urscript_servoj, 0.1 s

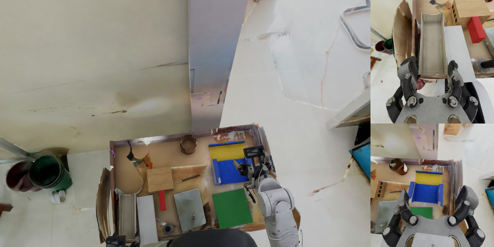R joints -90 -74 91 -126 -74 2 64, 451 -252 210, 79 10 -60, 13 -99 0, 120. L joints 145 -85 -89 -120 85 1 1, 207 263 68, 84 -1 -54, -1 -100 0, 72. Camera 185 26 1280, 38 -3 -93, -8 -100 0
servoj([-1.5721, -1.2862, 1.5870, -2.2049, -1.2919, 0.0370, 1.1164]) # right
rq_move(0) # right
servoj([2.5262, -1.4839, -1.5554, -2.0929, 1.4899, 0.0243, 0.0202]) # left
rq_move(102) # left

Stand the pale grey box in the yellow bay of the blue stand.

servoj([-1.5112, -1.1962, 1.5528, -2.1835, -1.1925, -0.1285, 1.2121]) # right
rq_move(9) # right
servoj([2.5569, -1.4213, -1.5649, -2.2356, 1.4902, -0.0297, -0.0774]) # left
rq_move(106) # left
